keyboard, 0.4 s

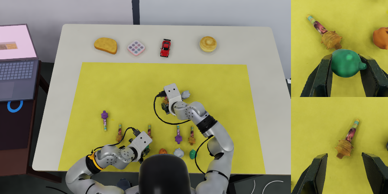R 98 911 404, -24 80 55, 92 1 38, 46. L 2 926 223, 48 76 44, 67 -1 -74, 29. Camera 972, 0 90 43, 100 0 0

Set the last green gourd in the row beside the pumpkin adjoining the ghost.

L> d6 f10 s10 k1 e1 j1 x29
